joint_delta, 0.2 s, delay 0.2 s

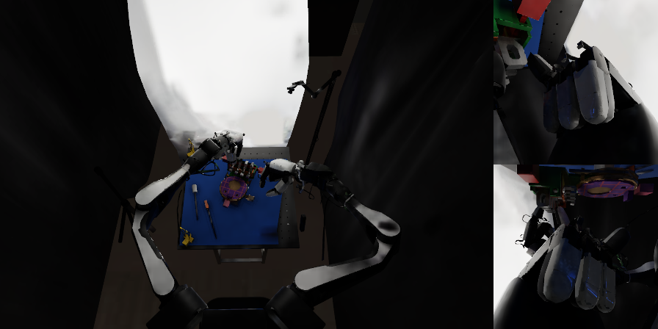R joints -20 -51 69 103 -34 -128, 396 -99 167, -53 82 -19, -84 -53 7, 25, tips 47 100 66, 49 48 71, 27 75 4, 40 74 -11, 54 71 -26. L joints 4 -91 99 20 29 34, 572 21 119, -30 -58 -76, 93 -36 -10, 27, tips 30 -102 71, 28 -51 74, 13 -73 13, 26 -76 -3, 41 -77 -15. Camera -139 -24 1206, 53 0 -85, 0 -100 0

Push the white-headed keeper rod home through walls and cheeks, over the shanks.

R500500500500500500506t500500500i500501500 L501499502492501507512t499497501i500503501m500500500
